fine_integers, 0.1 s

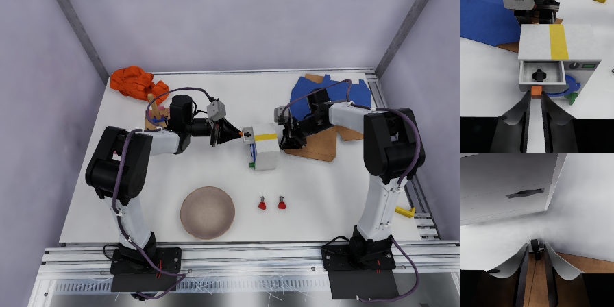R 382 -131 24, 5 74 -67, 100 -9 -2, 16. L 362 33 126, 10 -98 -15, -100 -10 1, 12. Camera -137 47 855, 50 1 -86, -1 -100 -2
38155,-13094,2353,-18151,-16424,-7865,1642,36211,3251,12582,13953,-12587,11981,1185

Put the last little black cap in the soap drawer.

38138,-13592,4720,-18037,-16501,-7990,0,36194,3265,12571,13941,-12601,11960,0
